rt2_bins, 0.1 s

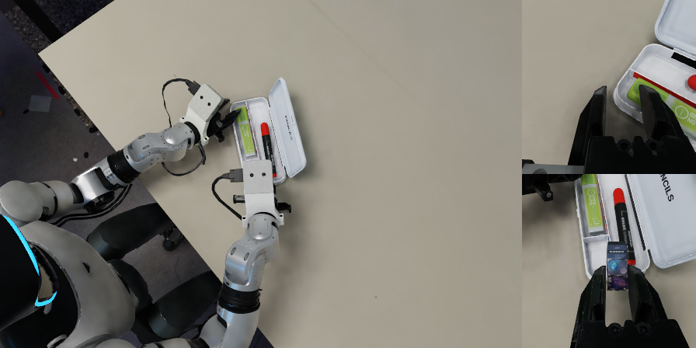R 364 -24 71, 45 61 -65, 82 -57 3, 19. L 420 159 29, 89 14 -44, 15 -99 0, 31. Camera 258 -165 857, 14 19 -97, 79 -62 -1

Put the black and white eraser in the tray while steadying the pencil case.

0 127 131 128 128 129 132 255 128 128 127 128 128 128 165
